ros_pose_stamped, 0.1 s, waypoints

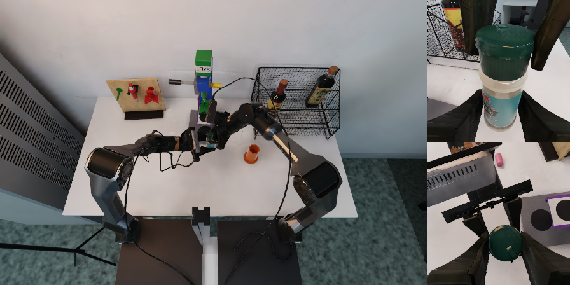R 298 -9 220, 10 51 -85, 99 -17 1, 36. L 299 -6 152, 17 -92 -35, -98 -17 -1, 38. Camera -110 0 965, 46 -2 -89, 0 -100 2
right_pose: {position: {x: 0.2978, y: -0.0088, z: 0.2198}, orientation: {x: -0.735, y: -0.621, z: -0.211, w: 0.170}}
right_gripper: {position: 0.0358}
left_pose: {position: {x: 0.2994, y: -0.0057, z: 0.1517}, orientation: {x: 0.627, y: -0.531, z: 0.440, w: 0.362}}
left_gripper: {position: 0.0379}

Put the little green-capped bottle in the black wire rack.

right_pose: {position: {x: 0.2979, y: -0.0095, z: 0.2194}, orientation: {x: -0.736, y: -0.622, z: -0.208, w: 0.169}}
right_gripper: {position: 0.0207}
left_pose: {position: {x: 0.2993, y: -0.0057, z: 0.1515}, orientation: {x: 0.629, y: -0.527, z: 0.439, w: 0.366}}
left_gripper: {position: 0.0658}
